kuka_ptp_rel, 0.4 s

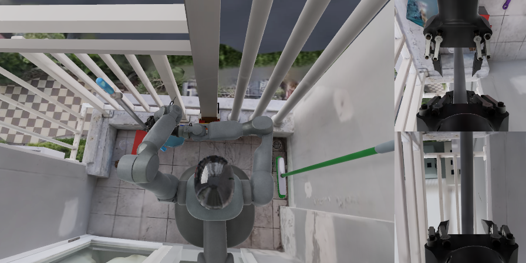R joints 19 82 -69 98 -102 -7 -5, 336 391 590, 5 100 -5, -100 5 3, 61. L joints 69 81 -35 -120 -45 31 67, 334 400 632, 0 67 -74, -100 4 3, 23. Camera -11 6 1834, 26 7 -96, 4 -100 -7

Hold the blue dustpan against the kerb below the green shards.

R: PTP_REL {A1 -0.24, A2 1.70, A3 0.35, A4 -1.68, A5 0.00, A6 0.29, A7 0.03}
R: GRIP(62.3)
L: GRIP(0.0)
